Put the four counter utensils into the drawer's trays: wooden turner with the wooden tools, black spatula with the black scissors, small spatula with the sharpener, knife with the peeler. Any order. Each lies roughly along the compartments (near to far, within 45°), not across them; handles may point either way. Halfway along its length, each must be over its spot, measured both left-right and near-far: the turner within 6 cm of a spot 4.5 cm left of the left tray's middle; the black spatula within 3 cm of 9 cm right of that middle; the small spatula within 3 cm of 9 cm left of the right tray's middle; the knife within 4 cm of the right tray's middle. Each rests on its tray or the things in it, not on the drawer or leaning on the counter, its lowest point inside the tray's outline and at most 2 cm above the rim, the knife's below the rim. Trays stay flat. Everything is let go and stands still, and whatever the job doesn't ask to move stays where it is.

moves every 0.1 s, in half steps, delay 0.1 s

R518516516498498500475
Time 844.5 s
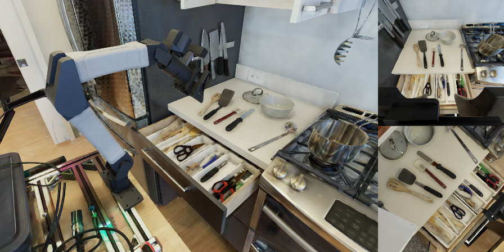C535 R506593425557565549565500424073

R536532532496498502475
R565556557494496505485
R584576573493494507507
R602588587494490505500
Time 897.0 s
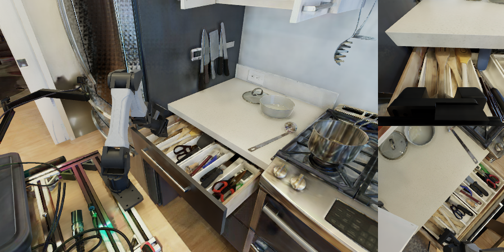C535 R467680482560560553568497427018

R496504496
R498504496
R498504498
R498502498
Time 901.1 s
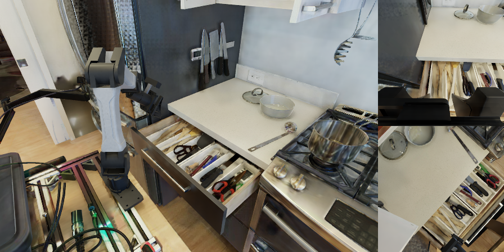C535 R459643475556567550568497427059

R500504500
R500504500
R500504500
R500504500
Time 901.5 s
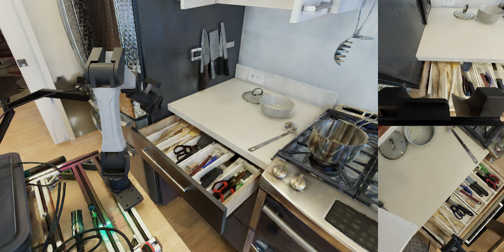C535 R459643475556567550568497427059

hold
R500504500
R500504500
hold
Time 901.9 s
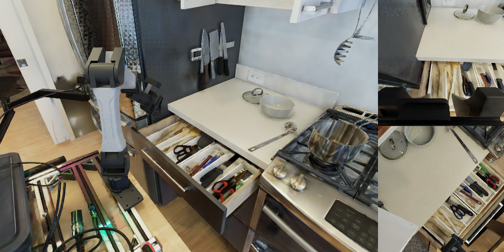C535 R459643475556567550568497427059

hold
R498504500
R498504498
R500504498
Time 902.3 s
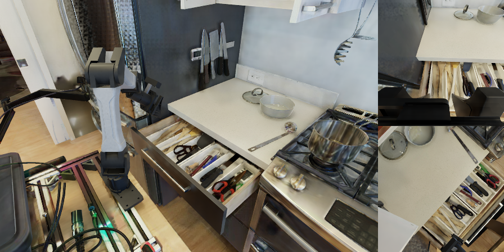C535 R459643475556566550568498427059

R500504498
done
